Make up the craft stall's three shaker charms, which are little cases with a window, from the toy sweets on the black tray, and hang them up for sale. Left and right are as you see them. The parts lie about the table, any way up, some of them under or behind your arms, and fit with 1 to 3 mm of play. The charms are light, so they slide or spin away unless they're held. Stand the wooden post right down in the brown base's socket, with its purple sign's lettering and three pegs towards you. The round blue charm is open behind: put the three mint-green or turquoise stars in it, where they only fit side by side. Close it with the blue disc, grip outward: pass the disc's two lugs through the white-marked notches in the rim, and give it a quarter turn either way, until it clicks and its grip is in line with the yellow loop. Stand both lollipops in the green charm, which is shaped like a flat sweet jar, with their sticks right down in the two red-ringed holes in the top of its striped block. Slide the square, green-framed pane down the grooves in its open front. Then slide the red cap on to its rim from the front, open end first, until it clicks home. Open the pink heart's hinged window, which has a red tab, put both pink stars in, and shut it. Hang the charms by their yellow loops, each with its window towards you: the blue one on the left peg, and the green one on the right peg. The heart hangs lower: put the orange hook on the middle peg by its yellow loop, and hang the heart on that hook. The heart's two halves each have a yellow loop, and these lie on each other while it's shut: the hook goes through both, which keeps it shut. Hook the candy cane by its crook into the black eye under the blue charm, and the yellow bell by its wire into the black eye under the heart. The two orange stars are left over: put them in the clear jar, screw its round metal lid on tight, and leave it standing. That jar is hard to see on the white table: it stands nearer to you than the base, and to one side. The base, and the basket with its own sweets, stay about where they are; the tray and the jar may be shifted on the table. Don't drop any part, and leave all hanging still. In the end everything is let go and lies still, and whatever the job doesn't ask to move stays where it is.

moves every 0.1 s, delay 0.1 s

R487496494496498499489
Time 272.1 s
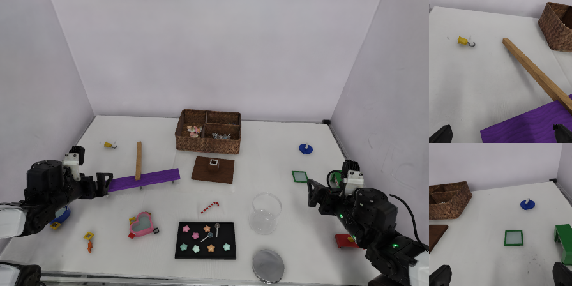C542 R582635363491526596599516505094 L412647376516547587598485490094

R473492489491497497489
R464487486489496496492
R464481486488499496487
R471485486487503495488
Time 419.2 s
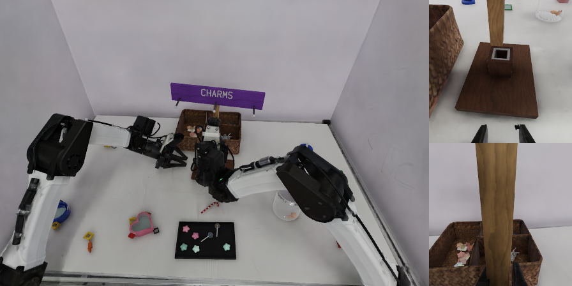C542 R504630409512501599599501488016 L479661406590543499499500400028

R499513496
R499513496
R499513496
R499513496
R500513496
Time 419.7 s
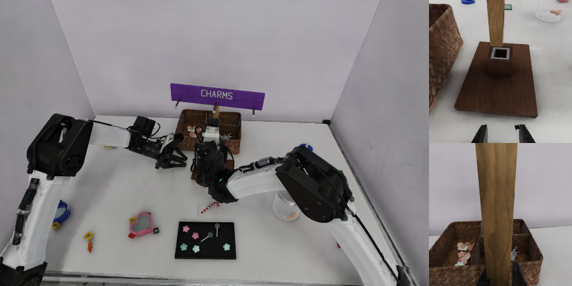C542 R503631408512501599599501488016 L478661405590543499499500400028

R500510498
R501505499
hold
R501498500
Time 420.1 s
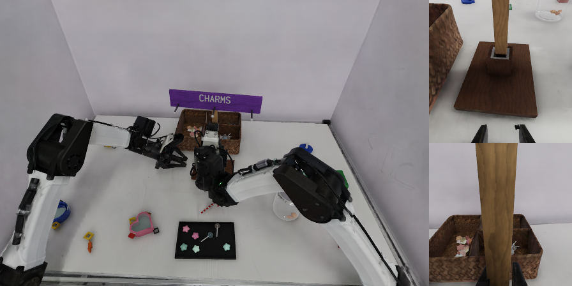C542 R503634408511502599599499489016 L478661405590543499499500400028

R501497501
R501497501
R501497501
R500497500
R500497501
R500497501
R500497500
R500498500
R500498501
R500497500
R500498500
R500498500
R500498500
R500498500
R500498500
R500498500
R500498500
R500498500
R500499500
R501500501501500500490
R501502501
R501503500
R500504500
R500506500
R501508501
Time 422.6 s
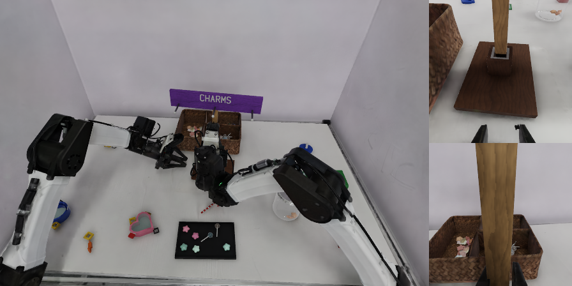C542 R503633408511502599599500489016 L478661405590543499499500400028

R501510501
R500511500
R500513500
R500514500
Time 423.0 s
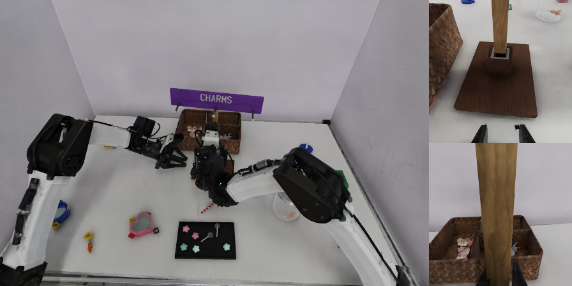C542 R503633408511501599599501489016 L478661405590543499499500400028

R500514501
R500514501
R500515501
R500515501
R500515501
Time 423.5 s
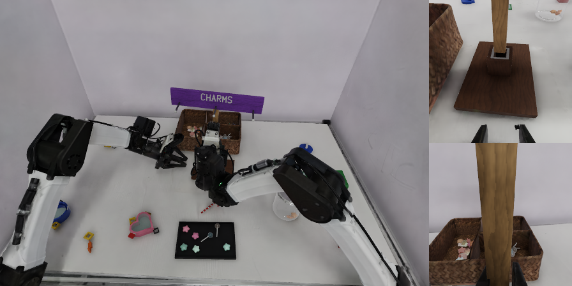C542 R503633408511501599599502489016 L478661405590543499499500400028

R500514500
R500508500
R500504500
hold
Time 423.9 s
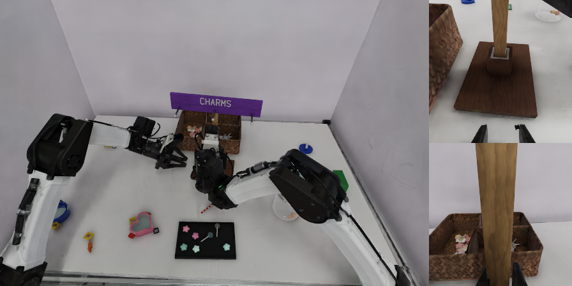C542 R504636408512501599599500488016 L478661405590543499499500400028

hold
hold
hold
R500505500
R500509500
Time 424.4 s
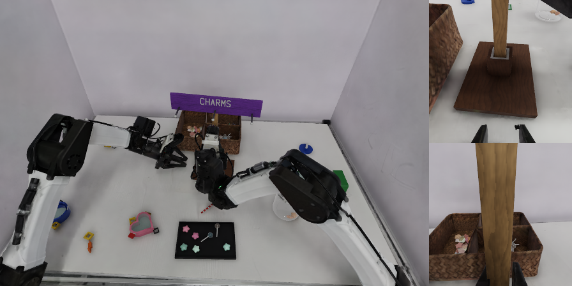C542 R504636408512501599599500488016 L478661405590543499499500400028

R501512501
R502514502500501500490
R503513502
R502508502
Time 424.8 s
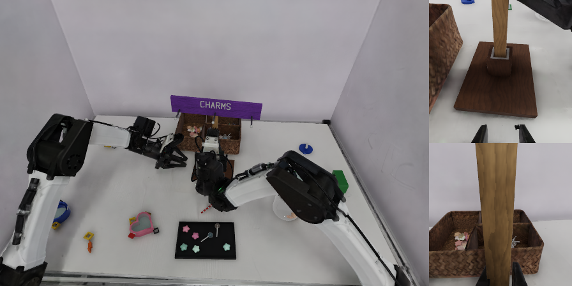C542 R504639408512501599599500488016 L478661405590543499499500400028

R501507502
R501506502
R501508502
R501507502
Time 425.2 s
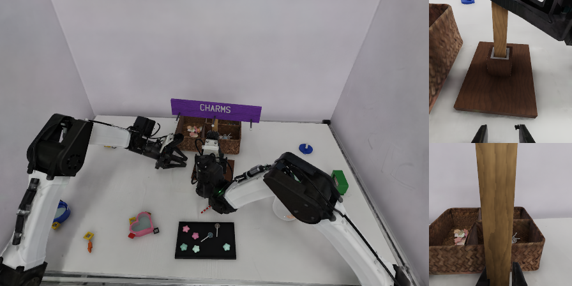C542 R504642408512501599599499488016 L478661405590543499499500400028

R501503502
hold
R501501502
hold
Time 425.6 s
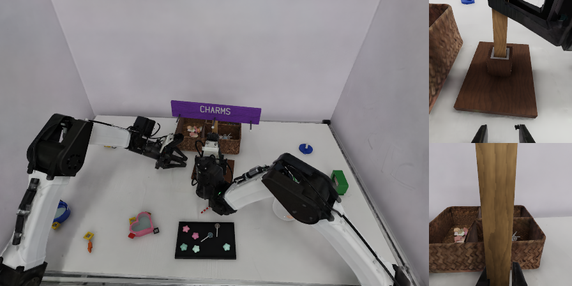C542 R504643408512501599599500488016 L478661405590543499499500400028

R501501502
hold
hold
hold
hold
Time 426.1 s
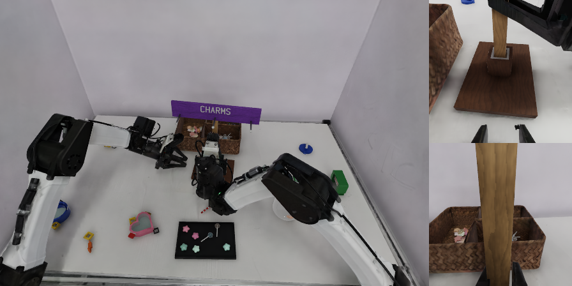C542 R504643408512501599599500488016 L478661405590543499499500400028

R501501501500500500525
R500500501500500500525
R500501501500500500523
hold
hold
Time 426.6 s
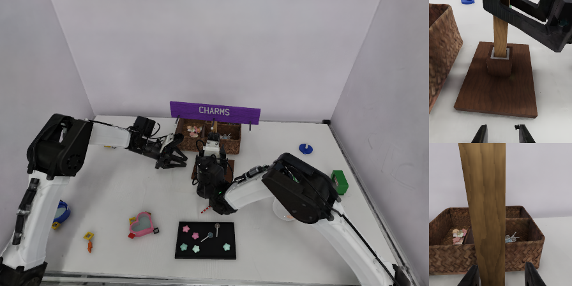C542 R504643408512500599599500488040 L478661405590543499499500400028

R498499499
R498498499
R499498499
R499498499
R499498499
hold
R496499485
R494499474
R494499467
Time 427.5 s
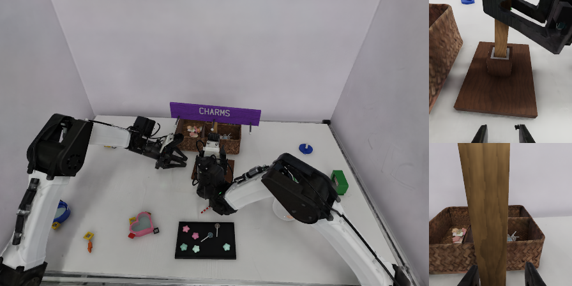C542 R504644408512501599599500488040 L478661405590543499499500400028

R496499469
R499493473
R504488479501502502500
R506486481501502502500
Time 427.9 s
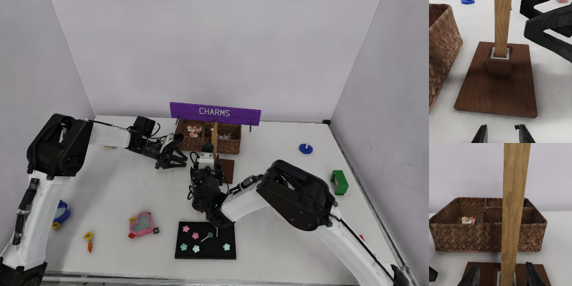C542 R500648398509502600600497491040 L478661405590543499499500400028

R507484483502503502500
R504482483502502503500
R503482484502502503500
R504484485501502502500
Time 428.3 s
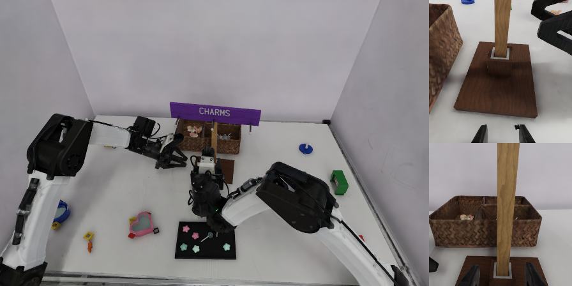C542 R501648395510502599599497490040 L478661405590543499499500400028

R504484486501502503500
R505484487501502503500
R505485489501502502500
R505485492502502502500
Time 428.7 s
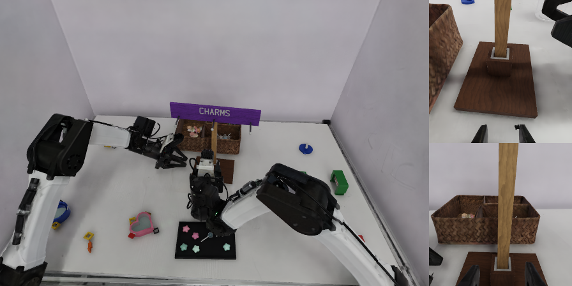C542 R500647392510502599599497490040 L478661405590543499499500400028

R505486494502502503500
R506486495501501502500
R505488495
R505489495
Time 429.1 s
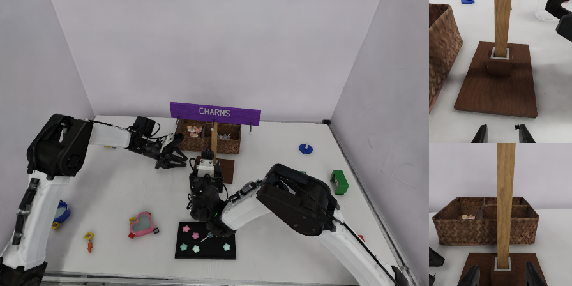C542 R501646392511501599599498489040 L478661405590543499499500400028

R503488496
R502491497
R501497498
R501503499
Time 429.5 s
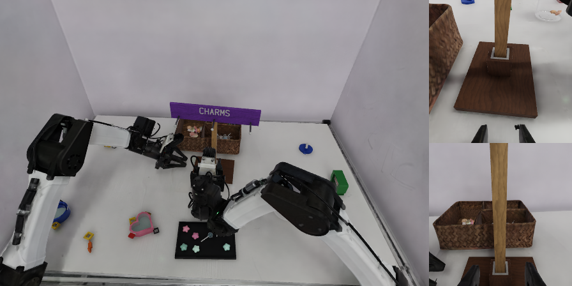C542 R501642391511500599599500489040 L478661405590543499499500400028

R500505500
R500505500
R500504500
R500504500
R500504500
R500504500
R500503500
R500503500
R500503500 L489500491497494504500
R500502500 L477499482494489508500
R499502500 L477497482494489509500
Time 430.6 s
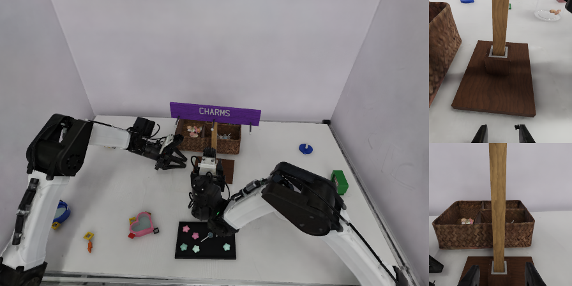C542 R502643391511501599599499489040 L477664400589545498500495400028

R499502500 L475487487496486511500
R500502500 L472485490497483513500
L475494489496485512500
L472497487494484514500
